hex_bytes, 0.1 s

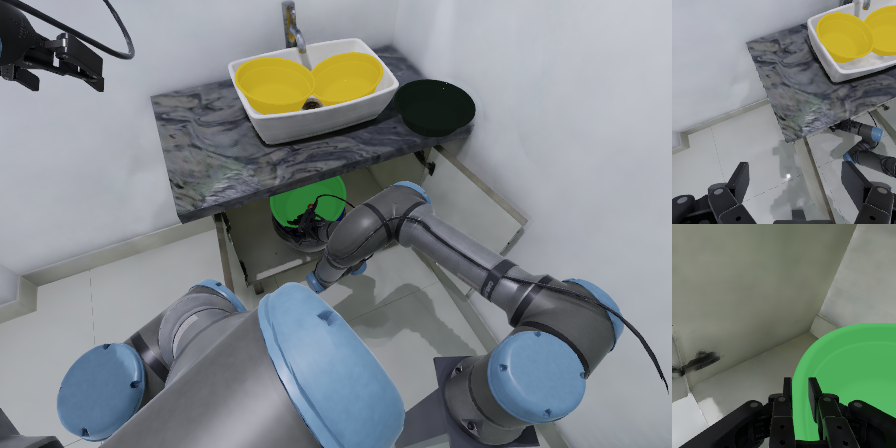R -146 1103 772, -77 46 44, 35 -27 90, 19. L -383 318 468, -3 87 49, 100 1 4, 88. Camera 1555, 2 82 58, 100 -3 0

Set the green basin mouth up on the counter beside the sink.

7F37FC80A7FD8097FFFFF800800800800800800000
